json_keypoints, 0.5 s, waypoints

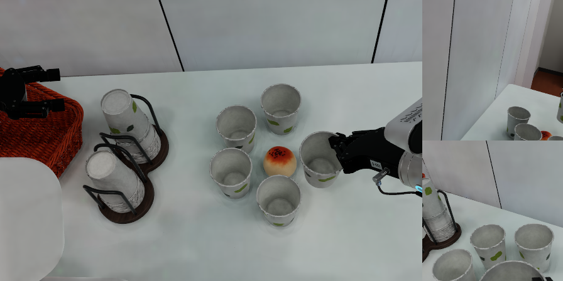R 360 -266 144, 56 61 -57, 66 -74 -14, 3. L 400 161 246, 32 -88 -35, -91 -38 14, 62. Camera 5 -195 806, 47 16 -87, 7 -99 -15
{"right": {"points": [292.9, -338.5, 212.3, 352.5, -257.3, 146.1, 367.6, -274.3, 142.9]}, "left": {"points": [362.3, 267.2, 288.2, 362.8, 145.8, 251.7, 437.5, 176.9, 240.6]}}

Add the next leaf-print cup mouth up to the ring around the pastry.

{"right": {"points": [290.6, -341.4, 176.6, 352.9, -267.3, 105.0, 365.3, -282.8, 102.6]}, "left": {"points": [362.4, 266.7, 244.0, 360.8, 146.7, 203.2, 438.0, 173.8, 202.5]}}
